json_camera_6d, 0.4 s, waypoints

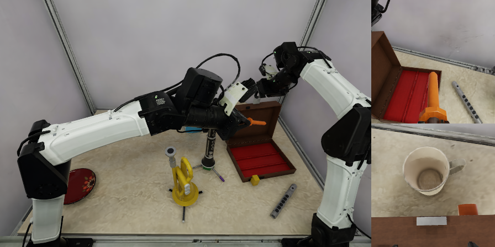R 326 -121 756, -11 26 96, 98 -11 15, 54. L 159 -5 488, 87 9 49, 35 60 -72, 10. Camera 659, 0 -77 -64
{"right": {"position": [0.326, -0.121, 0.756], "rotation": [-0.142, -0.959, 0.246, 0.983, -0.108, 0.147], "gripper": 0.054}, "left": {"position": [0.159, -0.005, 0.488], "rotation": [0.360, -0.794, -0.490, 0.347, 0.601, -0.720], "gripper": 0.010}}

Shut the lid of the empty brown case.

{"right": {"position": [0.322, -0.115, 0.780], "rotation": [-0.147, -0.957, 0.251, 0.983, -0.113, 0.146], "gripper": 0.054}, "left": {"position": [0.159, -0.005, 0.488], "rotation": [0.352, -0.800, -0.486, 0.358, 0.595, -0.719], "gripper": 0.003}}
